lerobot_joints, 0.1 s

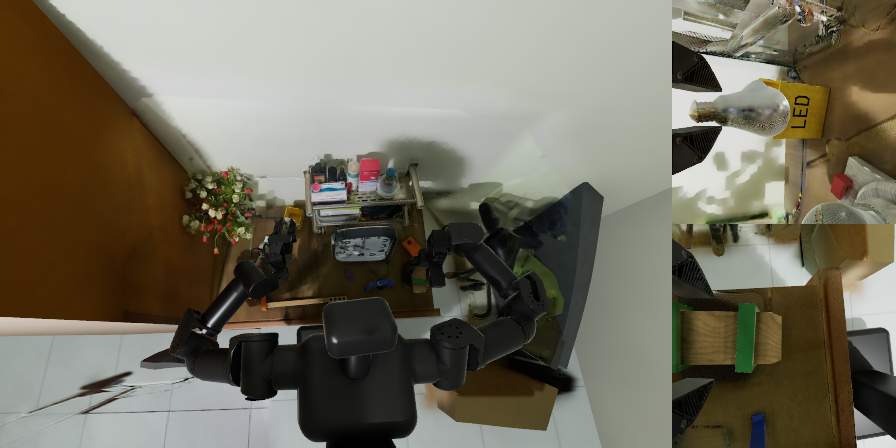R joints -41 -66 56 -98 23 -58 82, 289 -312 86, -18 3 -98, 10 100 1, 72. L joints -7 54 -22 -128 -102 -33 -50, 493 219 169, 82 -6 -57, 5 100 -4, 32. Camera 72 40 1344, 33 -1 -94, -4 -100 0
{"right_j1.pos": -41.3, "right_j2.pos": -66.2, "right_j3.pos": 55.8, "right_j4.pos": -98.0, "right_j5.pos": 22.7, "right_j6.pos": -57.7, "right_j7.pos": 81.9, "right_grip.pos": 70, "left_j1.pos": -7.3, "left_j2.pos": 53.6, "left_j3.pos": -21.6, "left_j4.pos": -128.4, "left_j5.pos": -101.6, "left_j6.pos": -33.1, "left_j7.pos": -50.0, "left_grip.pos": 31}

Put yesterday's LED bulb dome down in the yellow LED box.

{"right_j1.pos": -41.3, "right_j2.pos": -66.2, "right_j3.pos": 55.8, "right_j4.pos": -98.0, "right_j5.pos": 22.7, "right_j6.pos": -57.7, "right_j7.pos": 81.9, "right_grip.pos": 70, "left_j1.pos": -15.0, "left_j2.pos": 51.5, "left_j3.pos": -24.0, "left_j4.pos": -125.6, "left_j5.pos": -100.6, "left_j6.pos": -38.0, "left_j7.pos": -51.2, "left_grip.pos": 0}
